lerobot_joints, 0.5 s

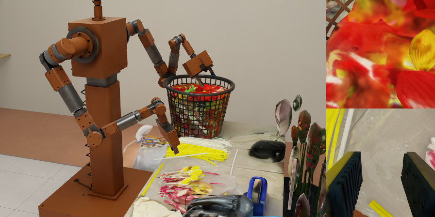R joints 122 -89 -121 -86 25 92 -5, 414 -56 88, 22 30 -93, 65 -75 -9, 29. L joints -111 -70 118 -142 -13 119 0, 469 388 327, 57 -2 -82, -52 -78 -35, 88. Camera 939 -1680 927, -32 88 -34, 94 34 0
{"right_j1.pos": 122.3, "right_j2.pos": -89.3, "right_j3.pos": -121.2, "right_j4.pos": -85.7, "right_j5.pos": 25.1, "right_j6.pos": 92.2, "right_j7.pos": -4.6, "right_grip.pos": 33, "left_j1.pos": -110.9, "left_j2.pos": -69.8, "left_j3.pos": 117.5, "left_j4.pos": -141.8, "left_j5.pos": -13.2, "left_j6.pos": 118.8, "left_j7.pos": -0.1, "left_grip.pos": 100}

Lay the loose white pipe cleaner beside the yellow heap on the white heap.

{"right_j1.pos": 119.0, "right_j2.pos": -96.2, "right_j3.pos": -116.7, "right_j4.pos": -84.8, "right_j5.pos": 18.6, "right_j6.pos": 87.3, "right_j7.pos": 10.5, "right_grip.pos": 34, "left_j1.pos": -110.9, "left_j2.pos": -69.8, "left_j3.pos": 117.5, "left_j4.pos": -141.8, "left_j5.pos": -13.2, "left_j6.pos": 118.8, "left_j7.pos": -0.1, "left_grip.pos": 100}
